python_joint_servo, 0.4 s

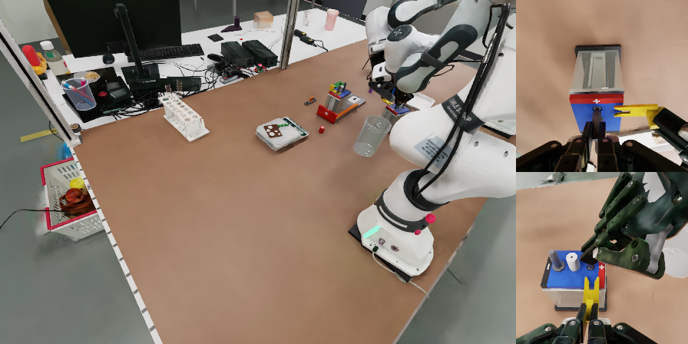R joints 46 42 -6 -82 38 96 -138, 357 -1 134, -65 18 -73, 25 97 1, 8. L joints -78 11 21 -134 -73 148 -69, 281 19 146, -15 -56 -82, 97 -25 0, 11. Camera 4 1103 672, 47 -47 -75, -64 -76 8
right.servo_j([0.809, 0.739, -0.098, -1.434, 0.672, 1.677, -2.410])
right.gripper.move(0.008)
left.servo_j([-1.361, 0.185, 0.371, -2.339, -1.272, 2.591, -1.204])
left.gripper.move(0.011)

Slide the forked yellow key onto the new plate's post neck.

right.servo_j([0.800, 0.720, -0.090, -1.456, 0.663, 1.682, -2.403])
right.gripper.move(0.000)
left.gripper.move(0.000)
